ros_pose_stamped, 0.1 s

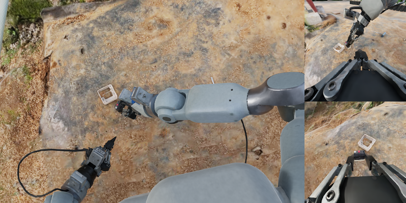R 400 113 81, 27 53 -80, 82 -56 -10, 33. L 278 150 159, 62 -62 -48, -71 -71 0, 0. Camera 105 58 1447, 21 -5 -98, -22 -98 0
right_pose: {position: {x: 0.4001, y: 0.1129, z: 0.0810}, orientation: {x: -0.847, y: -0.427, z: -0.253, w: 0.187}}
right_gripper: {position: 0.0331}
left_pose: {position: {x: 0.2782, y: 0.1502, z: 0.1585}, orientation: {x: 0.794, y: -0.328, z: 0.473, w: 0.195}}
left_gripper: {position: 0.0000}

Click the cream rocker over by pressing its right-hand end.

right_pose: {position: {x: 0.4074, y: 0.1106, z: 0.0737}, orientation: {x: -0.817, y: -0.477, z: -0.283, w: 0.159}}
right_gripper: {position: 0.0199}
left_pose: {position: {x: 0.2781, y: 0.1502, z: 0.1586}, orientation: {x: 0.794, y: -0.328, z: 0.473, w: 0.195}}
